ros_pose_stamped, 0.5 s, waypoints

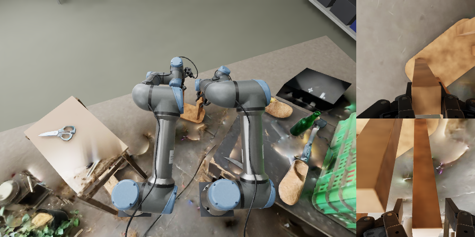R 668 -166 261, -30 48 -83, -85 -53 -1, 56. L 802 -35 263, 7 -10 -99, -85 -52 -1, 32. Camera -88 -24 1460, 47 1 -88, 0 -100 -1
right_pose: {position: {x: 0.6684, y: -0.1660, z: 0.2613}, orientation: {x: -0.836, y: 0.461, z: 0.257, w: 0.146}}
right_gripper: {position: 0.0559}
left_pose: {position: {x: 0.8024, y: -0.0345, z: 0.2626}, orientation: {x: 0.870, y: -0.490, z: 0.055, w: 0.027}}
left_gripper: {position: 0.0315}

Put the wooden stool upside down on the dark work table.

right_pose: {position: {x: 0.6670, y: -0.1643, z: 0.2585}, orientation: {x: -0.836, y: 0.462, z: 0.258, w: 0.147}}
right_gripper: {position: 0.0163}
left_pose: {position: {x: 0.8006, y: -0.0358, z: 0.2617}, orientation: {x: 0.870, y: -0.490, z: 0.053, w: 0.028}}
left_gripper: {position: 0.0002}
